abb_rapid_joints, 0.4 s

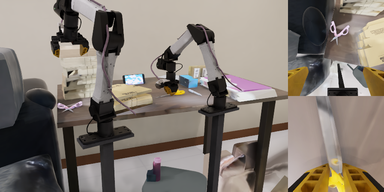R joints 10 113 73 -51 1 -82, 344 -252 12, 0 0 -100, 100 4 0, 20. L joints 14 76 97 -84 7 12, 270 356 303, 47 0 -89, 0 -100 0, 94. Camera -859 632 433, 83 -48 -28, -50 -86 -1
T_ROB_R: MoveAbsJ [9.6,112.7,73.2,-50.8,0.5,-82.3], vmax, fine, tool0;
T_ROB_R: g_MoveTo 20.1;
T_ROB_L: MoveAbsJ [13.9,76.1,96.7,-83.8,7.1,12.2], vmax, fine, tool0;
T_ROB_L: g_MoveTo 94.0;

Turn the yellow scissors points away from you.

T_ROB_R: MoveAbsJ [9.6,110.9,75.8,-55.9,0.9,-81.6], vmax, fine, tool0;
T_ROB_R: g_MoveTo 0.0;
